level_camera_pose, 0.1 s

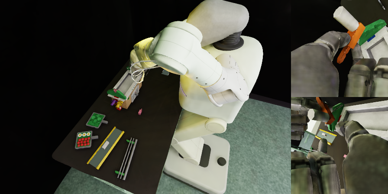R 29 567 798, -92 15 -37, -38 -3 92, 28, tips -32 -78 199, -28 -110 199, -15 -76 100, 4 -80 92, 22 -87 79. L -37 563 766, 29 39 87, -46 86 -23, 11, tips -29 94 190, -30 112 190, -12 79 98, 5 80 91, 24 86 80. Camera 863, 0 76 65, 100 0 0
R507642450408515463462497592028t500500500i500500500m500500500r500500500l500500500 L491641441529539587454586477011t500500500i500500500m500500500r500500500l500500500

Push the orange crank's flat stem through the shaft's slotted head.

R507641449409515462462500592030 L491641441529539587454586477000t500499500
